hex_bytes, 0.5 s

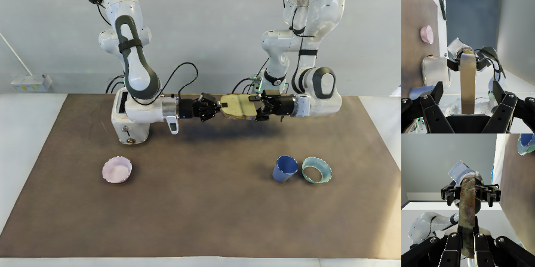R 90 611 549, 100 0 8, 0 100 0, 13. L 173 614 554, -100 -5 -8, 5 -100 0, 82. Camera 891, 1 82 58, 100 -1 0

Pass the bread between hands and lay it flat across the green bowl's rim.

803807805800800800DB87F98017FF803801804843
